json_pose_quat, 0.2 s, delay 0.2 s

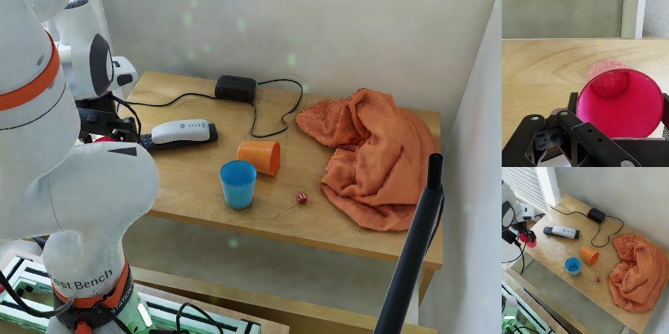R 312 153 103, 1 -1 -100, -6 100 -1, 77. Camera -369 -380 876, 67 22 -71, 30 -95 0
{"arm": {"position": [0.312, 0.153, 0.103], "rotation": [0.005, -0.029, 1.000, -0.003], "gripper": 0.077}}

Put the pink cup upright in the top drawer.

{"arm": {"position": [0.385, 0.053, 0.143], "rotation": [0.002, -0.035, 0.999, -0.002], "gripper": 0.060}}
